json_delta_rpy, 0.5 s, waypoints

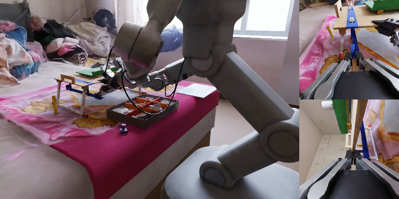R 487 189 150, 70 72 1, 1 0 -100, 5. L 424 252 99, 82 4 -56, 5 -100 0, 9. Camera -461 948 466, 59 -73 -33, -78 -63 0

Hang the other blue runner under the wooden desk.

{"right": {"grip": 0.00}, "left": {"position": {"x": 11.0, "y": 1.2, "z": 3.0}, "rotation": {"roll": 0.0, "pitch": -0.8, "yaw": -1.5}, "grip": 0.00}}
